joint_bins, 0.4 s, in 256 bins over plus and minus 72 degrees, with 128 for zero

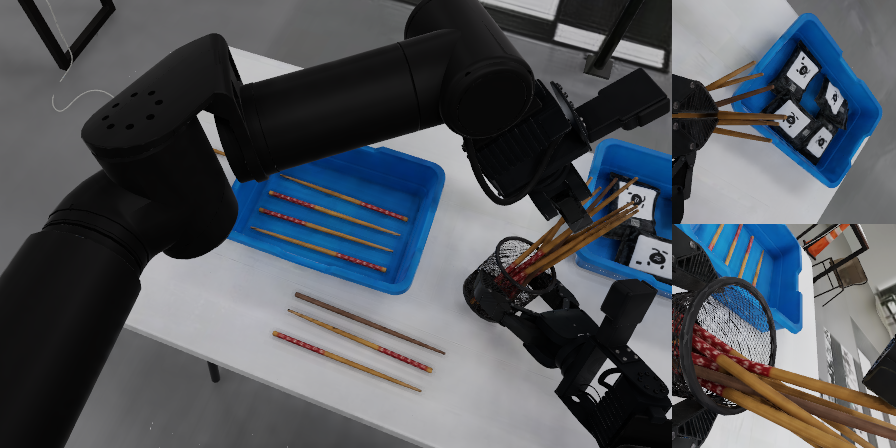R joints -3 -17 11 -106 -29 42 20, 515 -55 94, 64 66 -41, 55 -75 -36, 86. L joints -83 11 -73 -69 89 65 10, 561 -105 220, 28 -50 -82, -77 -63 13, 6. Camera 136 43 835, 42 18 -89, 40 -92 0

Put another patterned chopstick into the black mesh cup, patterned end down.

128 128 128 128 128 128 128 107 130 130 127 125 126 126 127 40
